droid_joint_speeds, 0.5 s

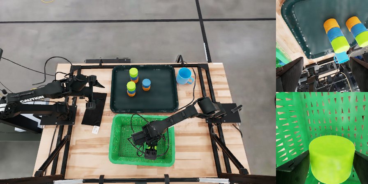R joints 21 127 98 -56 -17 30, -201 -64 49, -31 -2 -95, 94 -16 -30, 51. L joints 19 46 38 -35 1 -154, 81 207 193, 21 -69 -69, 95 -1 31, 61. Camera -301 4 1036, 42 1 -91, -1 -100 -1

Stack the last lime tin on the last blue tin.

[-0.04, -0.08, 0.10, -0.19, 0.00, -0.04, 0.53, 0.00, 0.00, 0.00, 0.00, 0.00, 0.00, 0.22]
